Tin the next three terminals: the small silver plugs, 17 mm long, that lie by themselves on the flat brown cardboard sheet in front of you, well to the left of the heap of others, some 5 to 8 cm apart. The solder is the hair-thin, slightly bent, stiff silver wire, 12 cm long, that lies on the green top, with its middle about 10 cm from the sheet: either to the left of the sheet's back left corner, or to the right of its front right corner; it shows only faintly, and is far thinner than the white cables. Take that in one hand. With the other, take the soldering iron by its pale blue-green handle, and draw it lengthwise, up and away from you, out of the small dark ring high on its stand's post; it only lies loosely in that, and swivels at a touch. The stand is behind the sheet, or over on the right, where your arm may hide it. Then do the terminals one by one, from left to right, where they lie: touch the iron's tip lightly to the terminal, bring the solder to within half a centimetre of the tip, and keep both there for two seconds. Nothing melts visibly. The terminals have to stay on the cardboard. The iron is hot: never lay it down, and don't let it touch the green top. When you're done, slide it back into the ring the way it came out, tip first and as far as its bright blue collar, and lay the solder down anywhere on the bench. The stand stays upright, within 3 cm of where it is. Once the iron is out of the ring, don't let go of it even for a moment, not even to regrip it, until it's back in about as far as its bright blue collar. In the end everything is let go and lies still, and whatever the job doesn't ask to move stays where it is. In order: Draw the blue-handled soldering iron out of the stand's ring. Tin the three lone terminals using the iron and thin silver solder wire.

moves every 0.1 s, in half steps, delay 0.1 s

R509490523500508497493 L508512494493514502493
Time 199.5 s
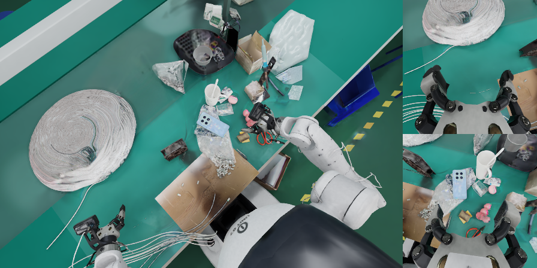C577 R545720322430558542550498587121e640694238 L404716223463561570588500547120e486705135

R517482548499518494493 L514524486483528504493
R518472559501520496489 L514532480478530505488
R518472559501520496492 L514532480479532503491
R520472561501520496489 L515532482479532503487
R518472559501520496493 L514532480479532506491
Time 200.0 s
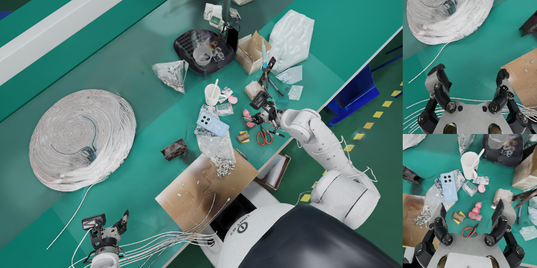C577 R550716335441562552564496577106e638696245 L408722219479571568597509520104e479700129

R520472561501520496489 L517532483481532505488e452458455
R518472559502520494492 L515532482481532505492e447450451
R518474559501520493489 L516536477478534505488
R517474558499518494493 L519534480478532505491
R518472559501520496489 L515530482478532505487e451450475
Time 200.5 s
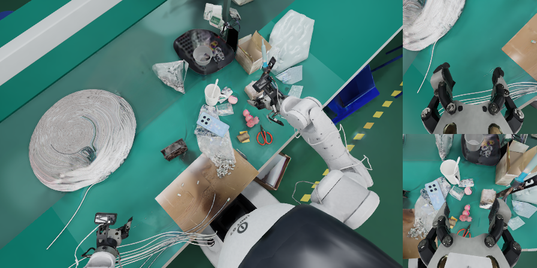C577 R556710350454565561576493564091e635695258 L412730215494581558598515489086e468691121

R520472558501520496492 L514530483481532505491e444442474
R520474558499518494489 L513532477478532505488
R520474561499520494493e501464561 L518534478478532505492
R518472559502520494490e506458562 L515530482481534505488
R520474558501518493493 L514530483481534505491e432414491
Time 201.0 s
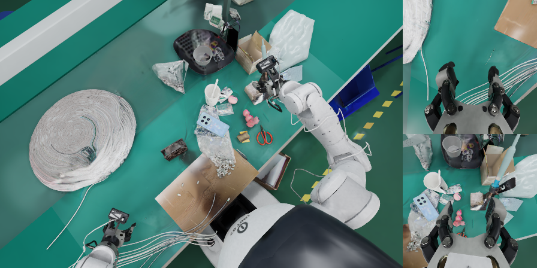C577 R561703365469566568587490549076e633690271 L417737211506590544590514458069e457679119

R520476558499520494489 L510532475476532506487
R521474559499520494492 L515532476476532506491
R520474558501520493489e498444556 L515530479478534505488e445424522
R520474561501520493493e500436557 L513528477479534506492e449426530
R516488560501516493492 L508528478479532506488
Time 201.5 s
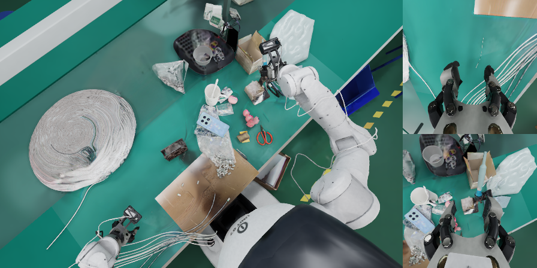C577 R567698379486568572593485533061e632681284 L422745205512596524572508431050e443662121

R511500556500512497495 L508526481481530505491
R506504536501506498500 L502516488488520505494
R504502524501504498500e497482513 L498518493493510505493
R500506518e500482513 L502526494496508502494
R505506519501504498500 L507530495494508501500
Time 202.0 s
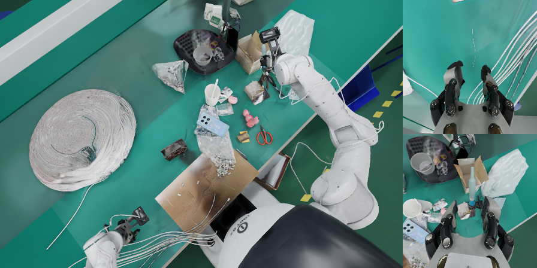C577 R569699388492569572595483527057e629675290 L423751203511599512560503420037e438655127

R503504515 L504524495494506501500
R501504511 L504518498
R500502510 L503516497497504500500
R500504510e499488507 L501514498e491490514
R501504508500502500500e501486508 L503514497497502500500e491488514
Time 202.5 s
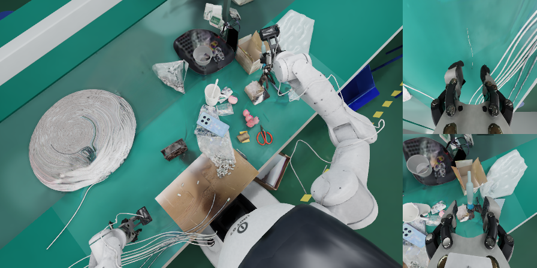C577 R569700390492568573595483526057e628674291 L424756202512599509557501418036e437656130

R504502508 L498510496497504500500
R501500508 L501512498
R501500506 L501508498
L501504498
Le495492506
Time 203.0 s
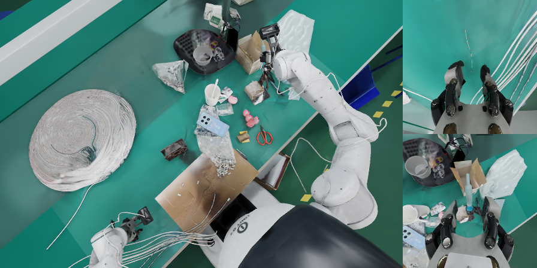C577 R569700392493568573595483525057e628673292 L424758201512599508555500417036e436655132

Le495492506
hold
hold
hold
hold
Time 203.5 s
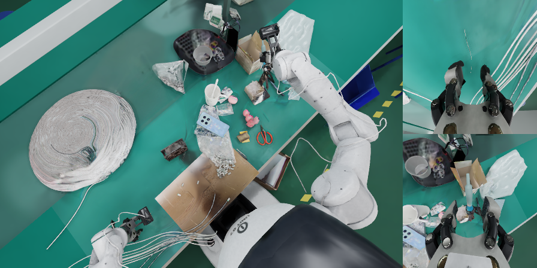C577 R569701392493568573595483525057e628673292 L424758201512599508555500417036e435654132

hold
hold
hold
R495514512502498501500 L497516497500500500480
R493526521504496501500 L494530498499502502480
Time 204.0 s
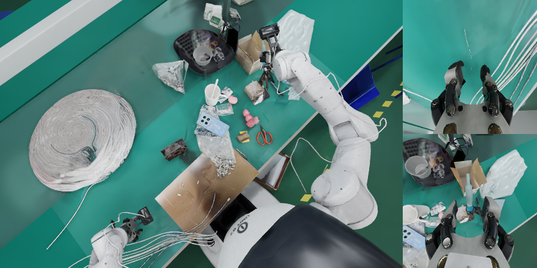C577 R569701393492568573595483525057e628674292 L423759202511599508555500417030e435654133

R496532520502496501500 L495534493497502500488
R500522513 L498522496
R500518510 L498512496
R498520509 L500508497e494486511
R498518509 L501508498e493484512
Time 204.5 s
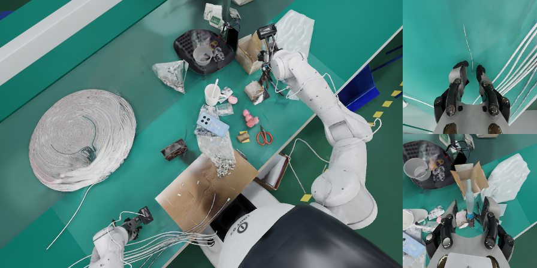C577 R568705397491566574595483527057e626676292 L423764201512599507555500416018e435656135

R498516506 L497504497
R498516506500498500500 L499504502
R499514504 L500504500
R500510500 L500508500
R501506498 L500512497e495490512
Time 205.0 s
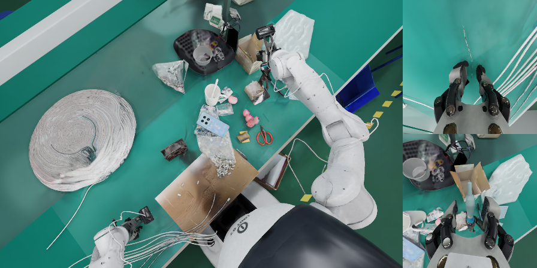C577 R568708399490566575595483528057e624677292 L423765201511599507554500416018e434654137

R500504497 L503510497e494488513
R500504497
R500504497
R500504497
hold
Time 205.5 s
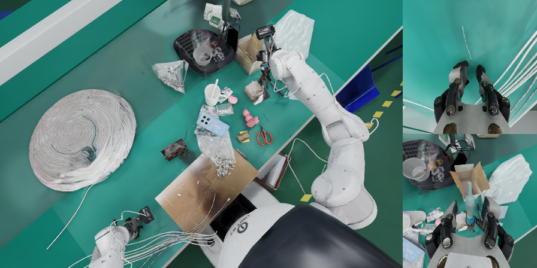C577 R568708399490566574595483528057e624677292 L423766201512599507554500416018e433653138

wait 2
L498504499
L498506499
L498504499
L500504497
L500504497
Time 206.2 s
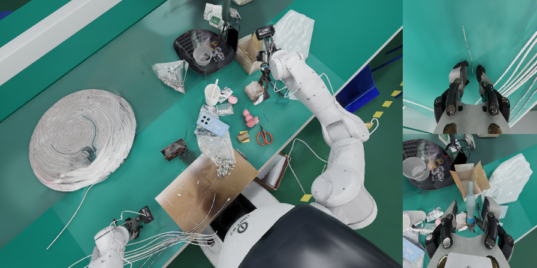C577 R568708399490566574595483528057e624677292 L423766201512599507555499416017e433653139

L500504497
L500504497
L500504497
L500504497
L500504497
L500504497
L500504497
L500504497
L500504497
L500504497
R500500500500500500479 L500504497500500500491
R500500500500500500479 L500504497500500500491
R500498503500500500460 L500502497500500500485
R500498503500500500461 L500502497499500502491
R500496503500500500472 L501498498
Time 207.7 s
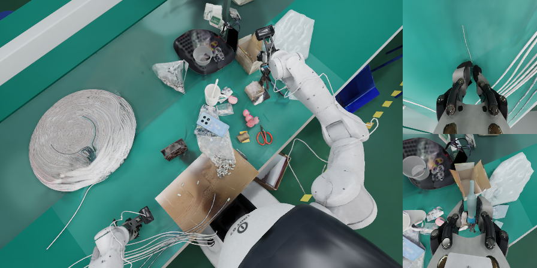C577 R568709399490567574595483528020e624677292 L423766201512599507555500416000e433653138

R500496503502500501481
R500496503503500500481
R502496501501500498481
R494476513 L501482498
R487456528 L500464500
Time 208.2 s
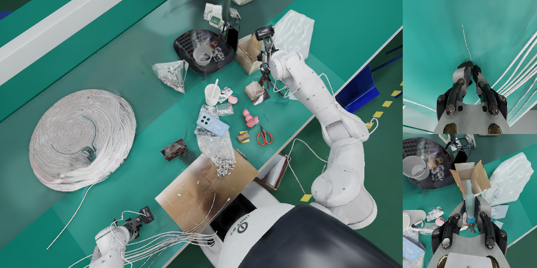C577 R567708399490567573594483528020e622677294 L423766200511599506554499416000e433652138

R481438542 L501450514
R477432543 L504444529e496470499
R475430546 L508444540e491470511
R473426548 L507446545
R477432543 L507468532
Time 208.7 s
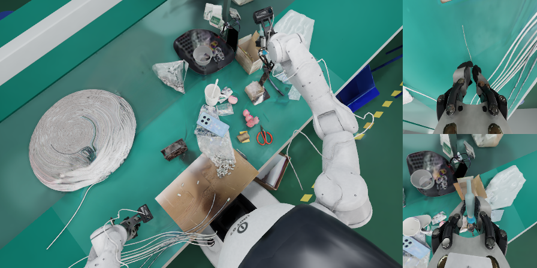C577 R562693409491567573594482528020e612672301 L424753205511599506555499417000e433647137

R479440537 L503488515
R484454531 L501498506
R490472518 L500498503
R494478513 L500498503e495482509
R494480513 L499498504e495478512
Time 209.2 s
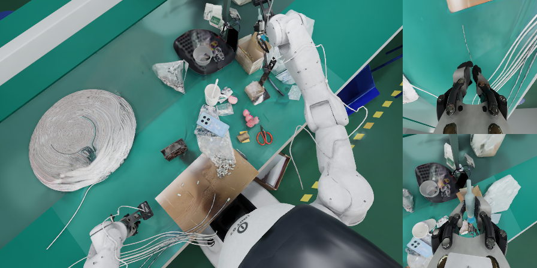C577 R559684416490567574594483528020e603667306 L425752207511599507555499416000e432646139

R493476515 L497496503
R494480513
R495484509
R496488507
R496488507 Le497480510
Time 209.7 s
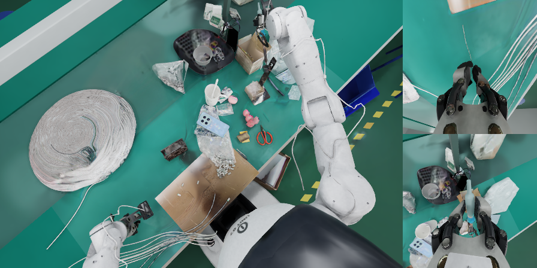C577 R557679418490567574595483528020e599664307 L425752207511599507554499416000e431644140

R496488507 Le495478512
R496488507
R498492506
R499494504
hold
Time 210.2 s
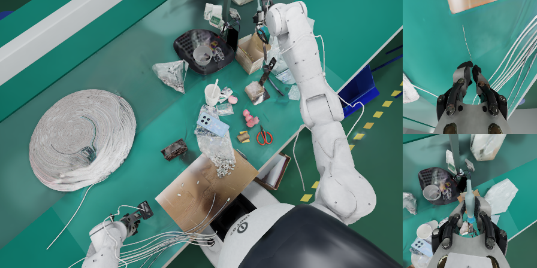C577 R556678420490567574595483528020e597662308 L425752208511599507554499416000e431642141

hold
hold
hold
hold
R479480488500492513490 L517498501500494500500
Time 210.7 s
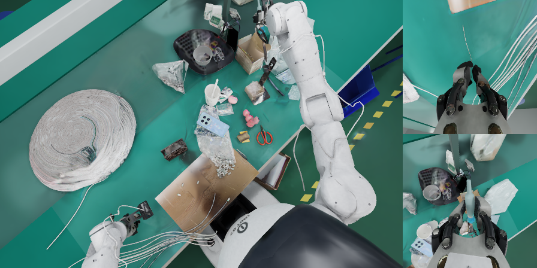C577 R557677420490567574595483528020e597662308 L425752208511599507554499416000e431642141

R458462476497484526490 L532496503500486500500
R471468481498488519490 L527496502501492498500
R472472477496488517490 L526494500500492500500
R458470466496482523490 L530494501500486500500
R468470473498486519490 L529494503500492500500
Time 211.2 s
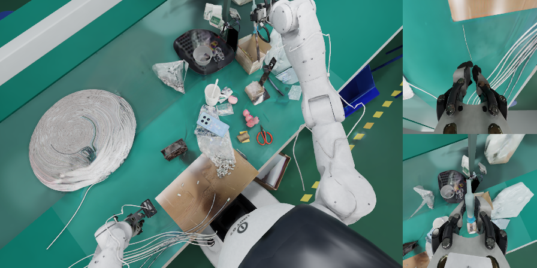C577 R547670414470565570592500539020e598663308 L430751209510599508563500422000e431641140

R471486466497488516490 L523498501500494500500
R461492450498486519490 L524500502500490500500
R459494446498486519490e533522488 L528500500500490500500e500494503
R463504444496488515490e536520485 L528500500498490499500
R468512442498490512490 L527500502498492499500
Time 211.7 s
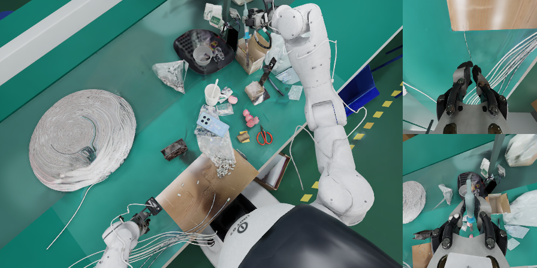C577 R537666403451560563585516550020e603667305 L437750209510599509570500428000e431641140

R464516437498490512490 L527500505500492500500
R479512459499494507490 L520500501
R479510459498494509490 L521502499500496500500
R472510449498494512490 L521504499500492500500
R464514437498490512490e527524480 L528506500498490499500
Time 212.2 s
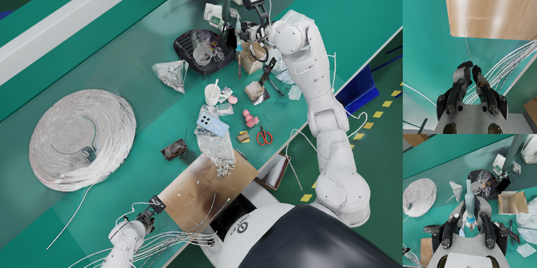C577 R528669389441555558579525556020e609674301 L442750210508599510575500434000e431641140

R476512457496492507490e521512487 L518504500
R481512461498494506490 L520504501500496500500
R471510450498494512490 L523504501500492500500
R463516435497490513490 L530506501498492499500
R476514457498494509490 L520504501
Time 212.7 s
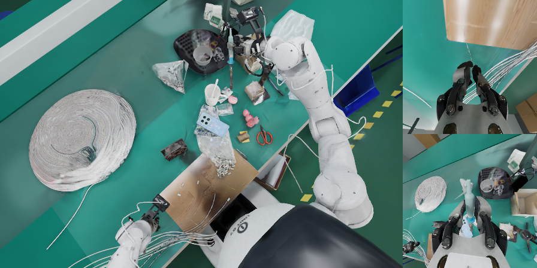C577 R520671376432551553572533562020e612680297 L447752211508599510580500440000e431642141

R478510458498494509490 L517504501500496500500
R469510446498492512490 L519506502500494500500
R461514434497490513490 L524508502500494500500
R476512457496494507490 L516504503
R476510460498494509490 L519504502501496498500
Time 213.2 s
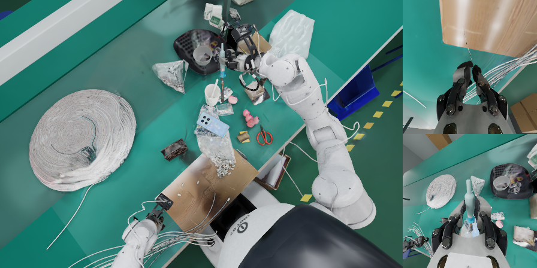C577 R512674364424545547565539565020e612687292 L451753211507599510583500444000e431643143

R470510449498492512490 L520506504501492498500
R461516434497488513490 L524508502498492499500
R478510458498492509490 L517506501
R478510458496494507490 L516506503500496500500e502514501
R471510447497494510490 L517508504500494500500e502516501
